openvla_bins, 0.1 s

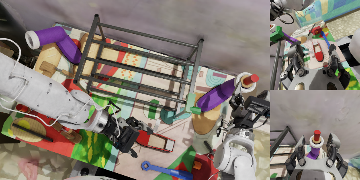R 380 -8 718, 35 -91 24, 94 34 -8, 77. L 27 171 725, 84 47 28, -50 86 5, 85. Camera 960, 0 -22 -98

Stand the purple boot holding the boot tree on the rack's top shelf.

127 137 132 126 126 129 200 128 128 128 128 128 128 180
